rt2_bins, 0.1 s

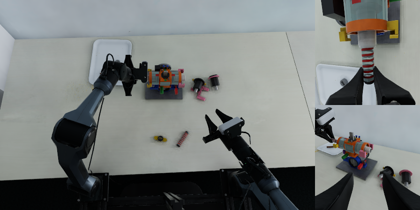R 231 -181 209, 88 41 -24, 43 -90 0, 42. L 429 116 140, 32 -27 -91, -94 3 -34, 17. Camera -5 42 993, 34 -2 -94, -3 -100 1

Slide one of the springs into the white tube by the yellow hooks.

0 128 128 128 128 128 128 147 128 126 128 128 128 128 255
